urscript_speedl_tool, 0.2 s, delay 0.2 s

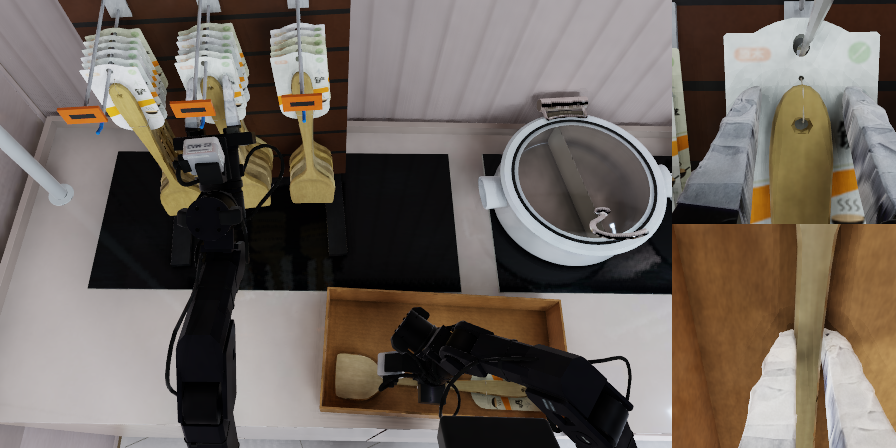R 161 1024 134, -15 98 -9, 7 10 99, 15. L -174 550 460, -8 -58 81, 100 0 10, 41. Camera 1042, 0 91 42, 100 0 0

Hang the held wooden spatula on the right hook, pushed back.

speedl(in_tool([0.022, -0.006, -0.150, -0.01, 0.01, 0.00]), a=5) # right
rq_move(255) # right
speedl(in_tool([0.154, -0.002, -0.235, -0.01, -0.39, 0.02]), a=5) # left
rq_move(128) # left
